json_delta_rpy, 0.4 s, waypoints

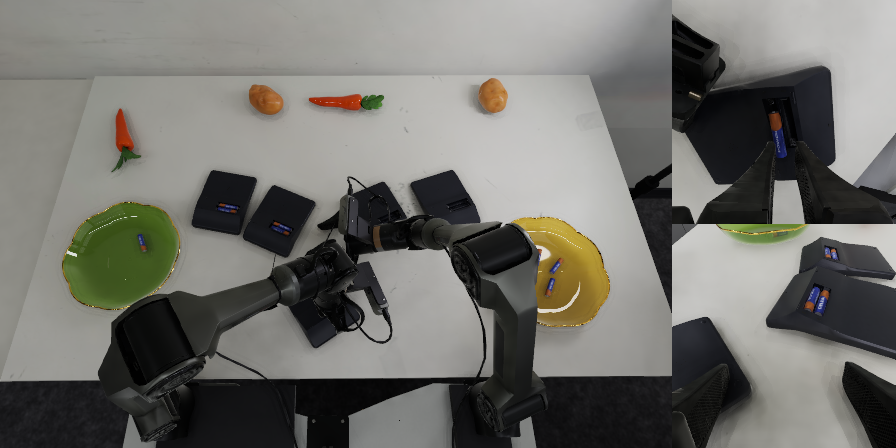R 320 20 21, 5 88 -48, 100 -6 -2, 94. L 181 8 60, -4 5 -100, -94 -35 2, 14. Camera 5 -5 857, 41 -1 -91, -1 -100 0

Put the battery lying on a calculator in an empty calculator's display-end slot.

{"left": {"position": {"x": 0.8, "y": 5.0, "z": 1.5}, "rotation": {"roll": -2.0, "pitch": 0.6, "yaw": 2.8}}}
